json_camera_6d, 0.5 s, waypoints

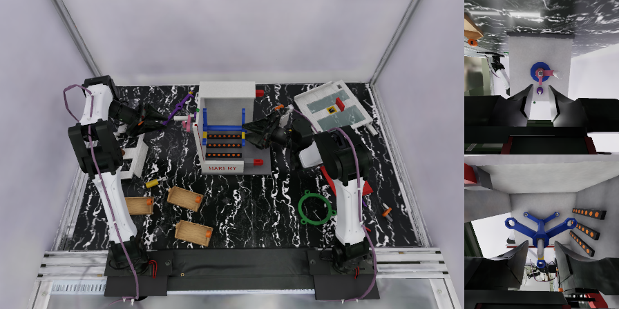R 51 -82 1020, -87 -41 27, 1 54 84, 53. L -238 -105 1007, 76 35 55, -1 -84 54, 32. Camera 959, -1 -52 -86
{"right": {"position": [0.051, -0.082, 1.020], "rotation": [0.491, -0.740, 0.461, 0.014, 0.535, 0.844], "gripper": 0.053}, "left": {"position": [-0.238, -0.105, 1.007], "rotation": [-0.652, 0.416, 0.634, -0.009, -0.840, 0.542], "gripper": 0.032}}

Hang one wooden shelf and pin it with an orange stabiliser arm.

{"right": {"position": [0.057, -0.085, 1.022], "rotation": [0.514, -0.728, 0.454, 0.013, 0.535, 0.844], "gripper": 0.053}, "left": {"position": [-0.238, -0.105, 1.007], "rotation": [-0.652, 0.416, 0.634, -0.008, -0.840, 0.543], "gripper": 0.032}}
